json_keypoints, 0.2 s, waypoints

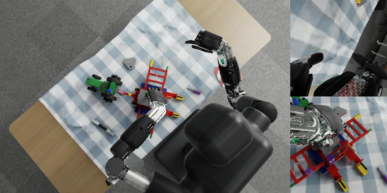R 393 -285 141, 65 33 -69, 54 44 72, 50, tips 15 12 147, -2 86 141, -2 40 81, -17 39 79, -33 39 78. L 332 22 126, 10 6 -99, 53 -85 0, 37, tips 6 21 147, 21 82 137, 14 40 79, 28 40 75, 44 41 72. Camera 292 112 1104, 7 -7 -99, -70 -72 0
{"right": {"points": [315.4, -324.5, 223.6, 374.5, -301.1, 115.9, 412.3, -269.9, 166.5], "thumb": [15.2, 12.1, 146.5], "index": [-1.8, 86.1, 140.8], "middle": [-2.1, 39.9, 81.3], "ring": [-16.7, 38.9, 79.2], "little": [-33.1, 39.4, 78.4]}, "left": {"points": [319.9, 14.5, 245.4, 347.1, -2.2, 126.2, 316.5, 46.3, 126.3], "thumb": [6.3, 20.6, 146.8], "index": [21.0, 82.2, 137.2], "middle": [13.7, 40.4, 79.0], "ring": [28.0, 39.8, 75.2], "little": [44.2, 40.5, 72.0]}}

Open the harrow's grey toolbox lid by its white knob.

{"right": {"points": [315.5, -324.4, 223.8, 375.3, -300.5, 117.0, 411.6, -270.6, 165.5], "thumb": [15.1, 11.3, 146.5], "index": [-1.8, 86.3, 140.8]}, "left": {"points": [317.6, 15.6, 237.1, 341.6, 1.6, 117.8, 315.5, 42.9, 117.7], "thumb": [6.0, 22.8, 146.6], "index": [20.8, 80.5, 136.9]}}
